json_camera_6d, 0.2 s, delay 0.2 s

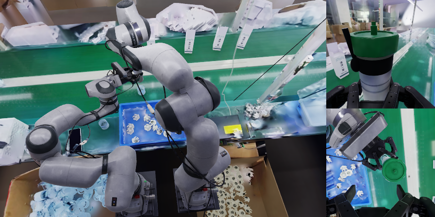R -142 -259 1058, 2 44 90, 5 -90 44, 89. L -155 -239 1213, 75 -42 51, 63 68 -37, 53. Camera 1189, -2 -48 -88
{"right": {"position": [-0.142, -0.259, 1.058], "rotation": [-0.998, -0.037, 0.044, 0.052, -0.895, 0.443], "gripper": 0.089}, "left": {"position": [-0.155, -0.239, 1.213], "rotation": [0.195, -0.599, -0.776, 0.632, 0.682, -0.368], "gripper": 0.053}}

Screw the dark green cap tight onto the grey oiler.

{"right": {"position": [-0.141, -0.259, 1.057], "rotation": [-0.989, -0.121, 0.089, 0.148, -0.887, 0.437], "gripper": 0.089}, "left": {"position": [-0.181, -0.215, 1.201], "rotation": [0.186, -0.611, -0.770, 0.663, 0.656, -0.360], "gripper": 0.014}}
